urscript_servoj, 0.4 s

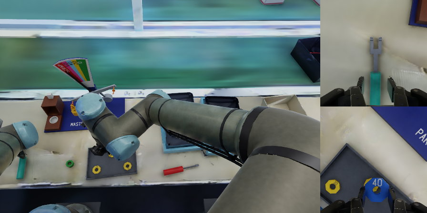R joints 133 -76 117 -130 -90 178, 271 160 60, -1 -1 -100, 72 -69 0, 41. L joints 113 -98 142 -134 -90 -167, 242 525 53, 0 0 -100, 19 -98 0, 43. Camera 4 1 799, 53 -5 -85, -3 -100 4
servoj([2.3185, -1.3268, 2.0339, -2.2716, -1.5703, 3.0999]) # right
rq_move(135) # right
servoj([1.9757, -1.7170, 2.4728, -2.3314, -1.5701, -2.9148]) # left
rq_move(131) # left

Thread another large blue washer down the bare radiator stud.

servoj([2.0422, -1.5580, 2.1823, -2.1927, -1.5716, 3.1711]) # right
rq_move(252) # right
rq_move(133) # left
